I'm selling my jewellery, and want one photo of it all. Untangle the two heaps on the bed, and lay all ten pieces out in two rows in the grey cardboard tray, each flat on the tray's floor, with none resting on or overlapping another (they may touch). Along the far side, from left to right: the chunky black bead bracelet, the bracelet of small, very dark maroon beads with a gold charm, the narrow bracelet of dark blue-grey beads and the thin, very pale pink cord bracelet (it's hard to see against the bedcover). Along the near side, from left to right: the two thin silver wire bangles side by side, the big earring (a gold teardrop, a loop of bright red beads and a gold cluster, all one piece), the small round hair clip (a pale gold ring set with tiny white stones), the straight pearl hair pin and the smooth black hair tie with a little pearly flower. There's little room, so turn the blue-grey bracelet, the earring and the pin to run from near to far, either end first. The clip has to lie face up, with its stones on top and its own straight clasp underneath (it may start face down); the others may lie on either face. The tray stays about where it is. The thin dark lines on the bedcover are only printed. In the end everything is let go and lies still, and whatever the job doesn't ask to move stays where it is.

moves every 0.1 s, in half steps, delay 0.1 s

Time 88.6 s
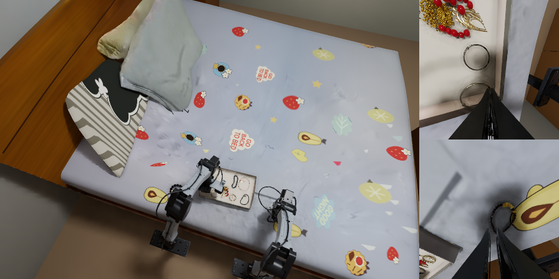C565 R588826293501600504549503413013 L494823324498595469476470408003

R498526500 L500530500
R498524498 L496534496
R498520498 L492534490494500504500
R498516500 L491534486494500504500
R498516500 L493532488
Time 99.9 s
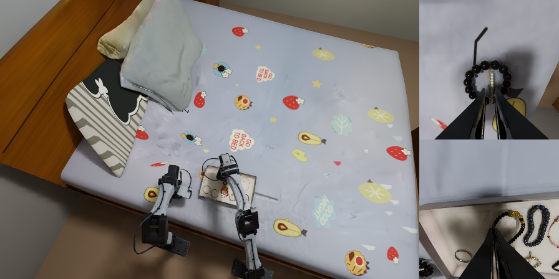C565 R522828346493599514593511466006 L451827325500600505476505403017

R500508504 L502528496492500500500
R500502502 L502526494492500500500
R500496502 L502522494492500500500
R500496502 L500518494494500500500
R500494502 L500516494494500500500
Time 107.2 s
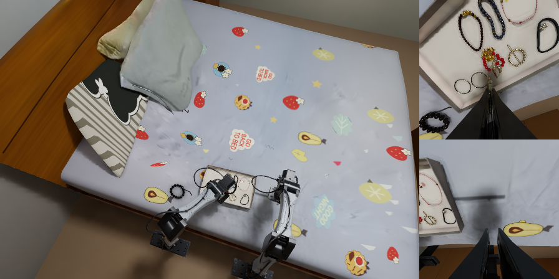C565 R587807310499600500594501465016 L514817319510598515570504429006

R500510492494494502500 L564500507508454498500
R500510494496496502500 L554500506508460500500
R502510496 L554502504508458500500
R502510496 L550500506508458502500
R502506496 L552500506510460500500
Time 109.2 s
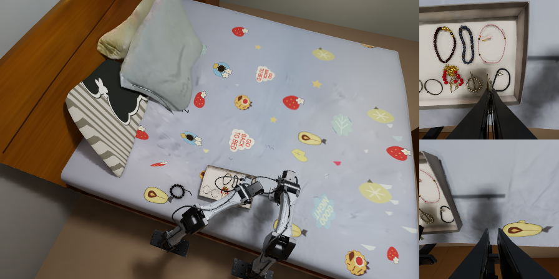C565 R588808309499600499594500467016 L543818317507597522596499471006

L496504510508498506500
L496502508508498506500
L498500506506498504500
hold
hold
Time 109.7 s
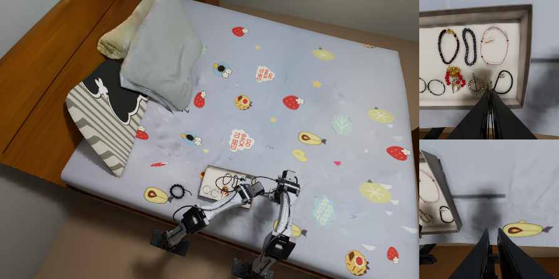C565 R588808309499600498594500467016 L543818318504597525596503472006

hold
hold
hold
L496522498
L494538496
L488546493
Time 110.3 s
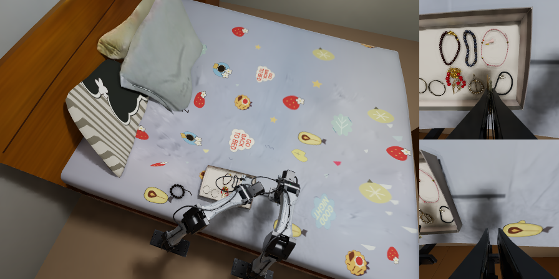C565 R588808309499600498594500467016 L543819319505596526596503473006

L482534491496500504500
L486518493
L488512493
L490510494
L490510494
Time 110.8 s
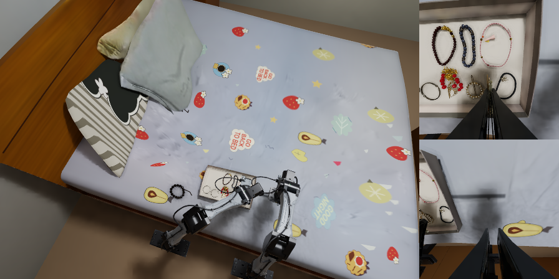C565 R588808309499600498594500467016 L542823318504597526596503473006

L490510494
L492514496
L496518498
L498518498
L498518498
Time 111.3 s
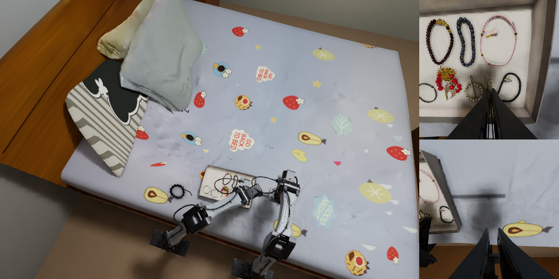C565 R588808309499600498594500467016 L541826318503597525596504473006

L498516498
L498516498
L498518498
L498520498
L498518498
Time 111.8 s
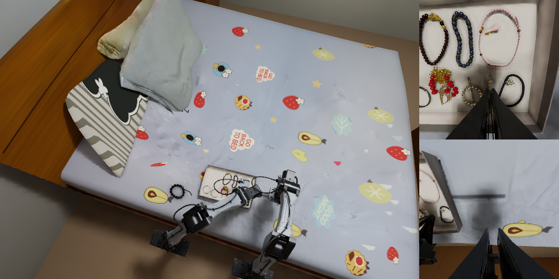C565 R588808309499600499594500467016 L542829318504597526596503473006

L496514498
L496512498
L498510498
L498510498
L498508498
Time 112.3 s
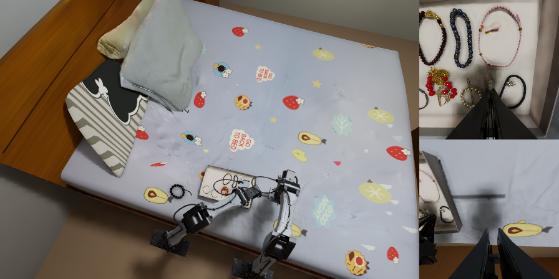C565 R588808309499600499594500467016 L541830318504597526596503473006

L498508498
L498508498
L500506498
L500504498
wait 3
L500500500500500500514
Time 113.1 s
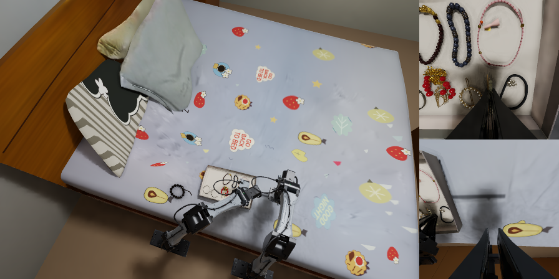C565 R588808309499600499594500467016 L541831317504597525596503473006

L500500502500500500508
hold
hold
hold
hold
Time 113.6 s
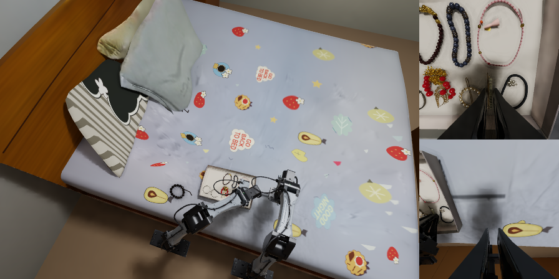C565 R588808309499600499594500467016 L541831317504597525596503473015

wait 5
L508490504502500498500
L516482507504500494500
L516464509504500494500
L514446509502500494500
L502408508498498494500
L488380505494494494500
L467396511496494490500
L449420516499492486500
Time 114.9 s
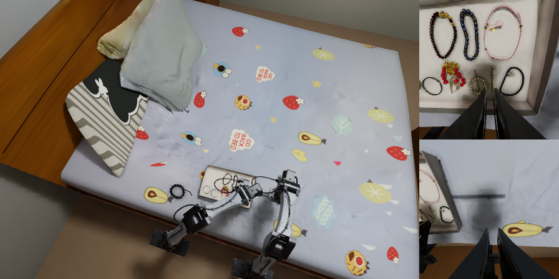C565 R588808309499600499594500467016 L539823316500598520596506473015

L425440511499494488500
L440456501498498492500
L440466499498500494500
L434472499498500494500
L418474500496498494500
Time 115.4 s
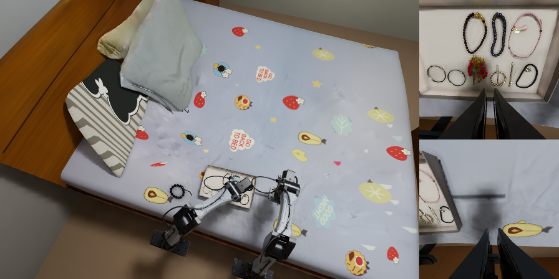C565 R588808309499600499594500467016 L526818318500599516598503478015

L442468503500500492500
L442468501500502492505
L434474499498502494505
L418476498496500496500
L440474501500500494500
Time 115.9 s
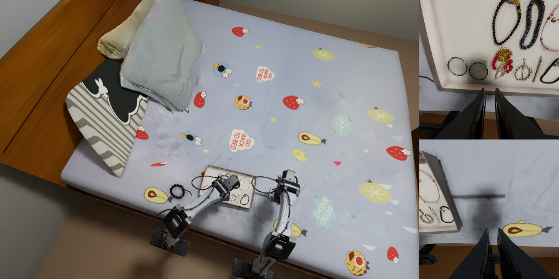C565 R588808309499600499594500467016 L511818318499599512598503481019

L442474499500502494500
L434478497498502494500
L418480498498500494500
L440478499500502494500
L442478497500502494505
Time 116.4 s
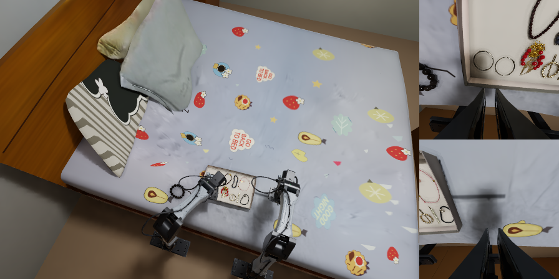C565 R588808309499600499594500467016 L496818318499600508599502485019

L434484497498502496505
L416484496496500496500
L440482497
L440482493500506496500
L432486491498504496500
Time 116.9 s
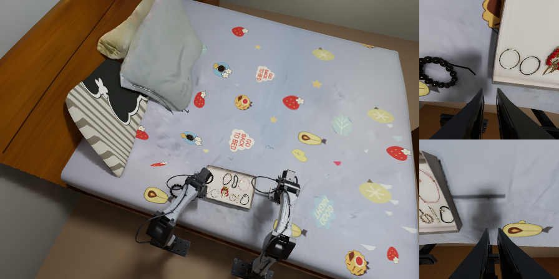C565 R588808309499600499594500467016 L482818319499600505599501488023

L420486490496502498500
L440484493
L452486494500506498500
L456486492500506496500
L456488492
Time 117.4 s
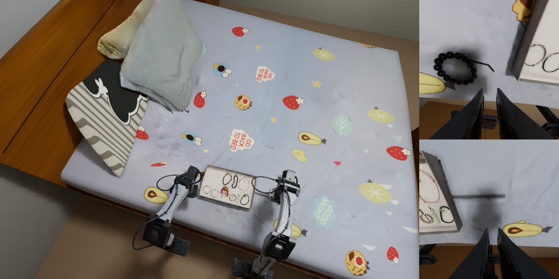C565 R588808309499600499594500467016 L469818319499600501599501490023

L464486492500504496500
L472486491
L476486491
L480486491502504498500
L482486491
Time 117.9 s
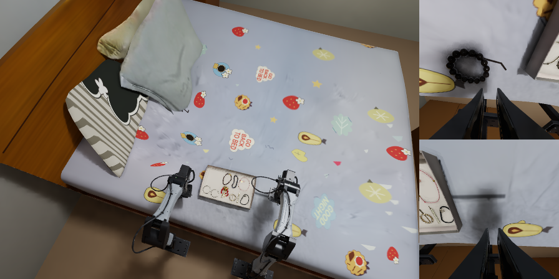C565 R588808309499600499594500467016 L463818319499600499599501490023

L482486493
L480486493502502498500
L484486491
L490486492
L496484492
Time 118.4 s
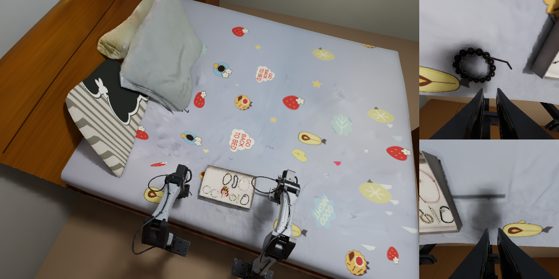C565 R588808309499600499594500467016 L460818319499600498599501490023

L498484492
L498484494
L498484494
L498488496
L498494496
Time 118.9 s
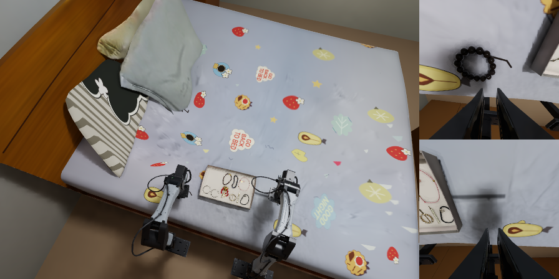C565 R588808309499600499594500467016 L459817319499600500599501489023

hold
hold
hold
hold
L506518508502506500505
L511536515504514502505
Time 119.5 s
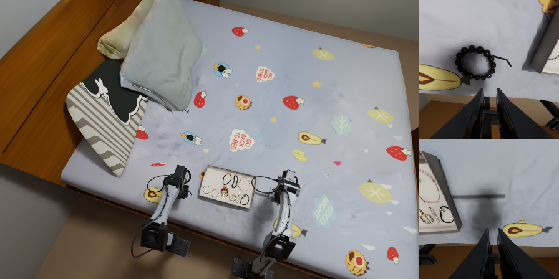C565 R588808309499600499594500467016 L459817318500600500599500488024

L515548521504520504500
L515550519502522506500
L511544513500520506500
L506530504498512506500
L502518504498508506500
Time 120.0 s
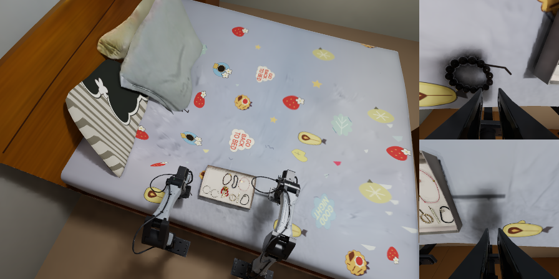C565 R588808309499600499594500467016 L461823321501600503598500480028

L502514504500506504500
L502512506500504504500
L502512504498504504500
L502510504
L502518506
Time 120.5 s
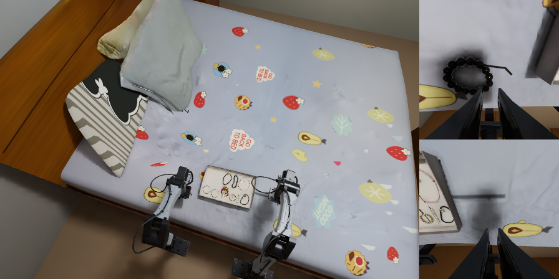C565 R588808309499600499594500467016 L461824321500600502597500478028

L500522508
L498526502
L496526496
L496522496
L496520498
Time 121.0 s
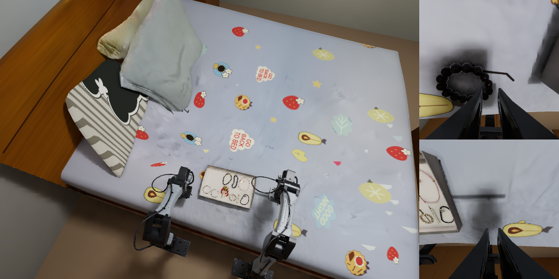C565 R588808309499600499594500467016 L462828322500600503597501477028

L496520498
L496520498
L496516496
L496510498
L496506498
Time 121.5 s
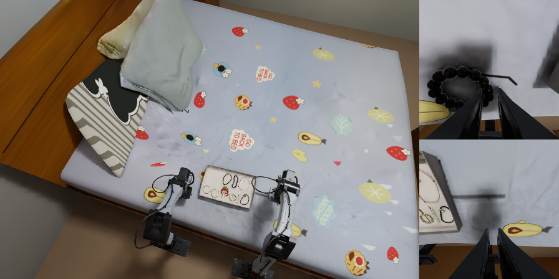C565 R588808309499600499594500467016 L462831322500600503597501477028

L496504498
L496504498
L496504498
L498504500
hold
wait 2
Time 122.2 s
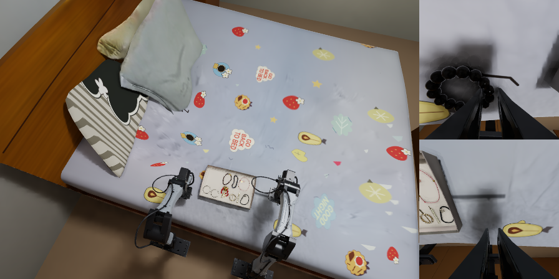C565 R588808309499600499594500467016 L461832322499600502597501477028

hold
L500500500500500502495
L500500500500500502495
L500500500500500500490
L502500500500498500490
L502500500500498498490
L502500500500500498492
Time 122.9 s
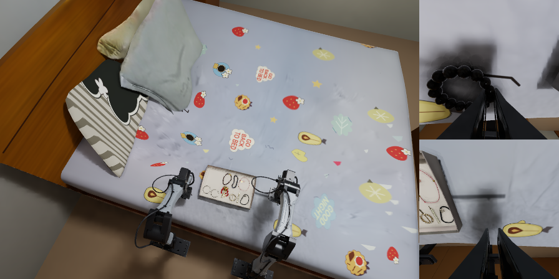C565 R588808309499600499594500467016 L461832322498600502597502476015

L502500500500500498493
L502500500500500498495
L502500500500500498495
L502500500500500498505
hold
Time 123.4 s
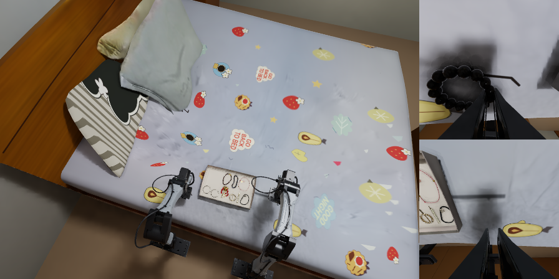C565 R588808309499600499594500467016 L461832322498600502597502476014

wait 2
L502492510504500500500
L505486520508498498500
L505464518506500498500
L505442518506502498500
L511410523506512498500
L519386527508522496500
L548404536510528496500
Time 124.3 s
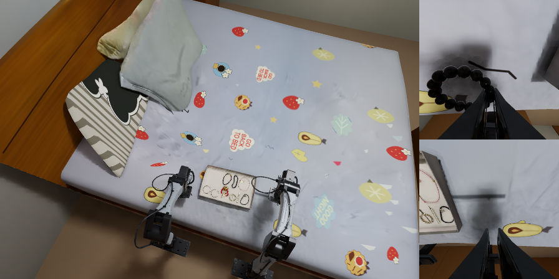C565 R588808309499600499594500467016 L461826321497600499597502474014

L574432543510530494500
L578460536506528496500
L577482530498524498500
L581490528498522498500
L581488530500520498500
